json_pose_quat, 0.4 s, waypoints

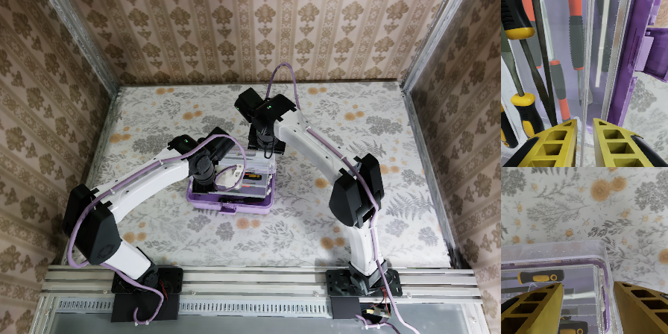R 349 -39 174, 29 2 -96, -15 -99 -7, 45. L 256 128 133, 22 3 -98, -98 3 -22, 11. Camera -150 -38 954, 48 5 -87, 2 -100 -5
{"right": {"position": [0.349, -0.039, 0.174], "rotation": [0.021, -0.986, 0.080, -0.143], "gripper": 0.045}, "left": {"position": [0.256, 0.128, 0.133], "rotation": [0.090, -0.694, 0.711, -0.065], "gripper": 0.011}}

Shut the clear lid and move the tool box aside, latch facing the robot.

{"right": {"position": [0.336, -0.035, 0.173], "rotation": [0.030, -0.991, 0.052, -0.123], "gripper": 0.030}, "left": {"position": [0.235, 0.132, 0.179], "rotation": [0.066, -0.734, 0.667, -0.112], "gripper": 0.012}}
